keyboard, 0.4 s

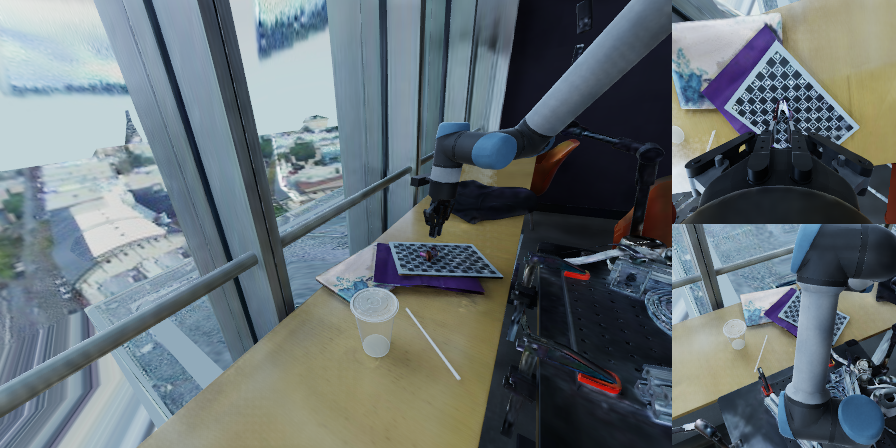R 267 353 688, -10 99 0, 77 8 63, 20. Camera 481, -4 40 92, 99 10 0

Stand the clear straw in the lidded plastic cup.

> a1 s1 q1
